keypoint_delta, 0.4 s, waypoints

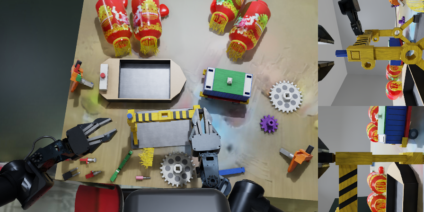R 124 923 201, -7 23 97, -100 0 -8, 16. L -145 933 166, 89 -2 45, -45 0 89, 29. Camera 1162, 0 97 24, 100 0 0

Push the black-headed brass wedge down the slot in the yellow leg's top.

R500501500515499501485499499 L497486500492495511499487505
